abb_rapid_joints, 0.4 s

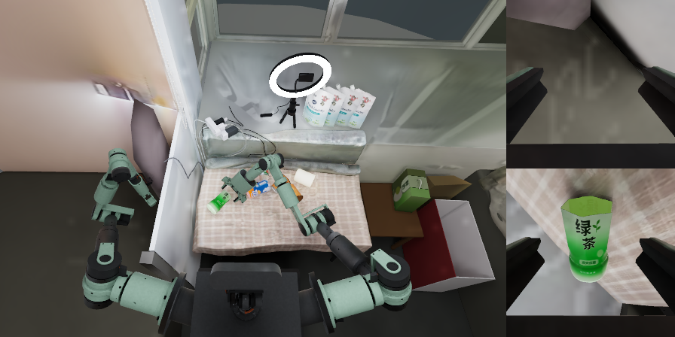R joints 155 -107 -87 -47 26 92 71, 496 107 91, -1 50 -87, -62 -68 -39, 75. L joints 35 64 -78 -111 -72 143 -21, 404 449 235, -1 0 -100, -72 -70 1, 75. Camera -117 -8 1368, 51 0 -86, 1 -100 1
T_ROB_R: MoveAbsJ [154.7,-107.0,-87.5,-46.5,26.3,92.3,70.9], vmax, fine, tool0;
T_ROB_R: g_MoveTo 75.4;
T_ROB_L: MoveAbsJ [34.6,64.4,-78.4,-110.5,-72.4,143.4,-21.2], vmax, fine, tool0;
T_ROB_L: g_MoveTo 75.4;

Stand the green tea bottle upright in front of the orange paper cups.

T_ROB_R: MoveAbsJ [156.5,-108.2,-89.8,-34.3,28.0,81.9,68.1], vmax, fine, tool0;
